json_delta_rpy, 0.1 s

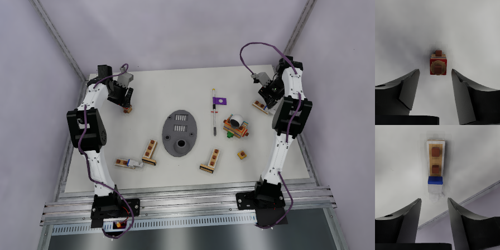R 448 -442 77, 14 15 -98, 72 -69 0, 50. L 503 299 70, 45 -26 -86, -52 -85 -2, 59. Camera -179 4 974, 50 -2 -86, -6 -100 -1

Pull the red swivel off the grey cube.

{"left": {"position": {"x": 0.1, "y": 0.0, "z": -1.3}, "rotation": {"roll": -0.1, "pitch": 0.2, "yaw": 0.0}, "grip": 0.63}}
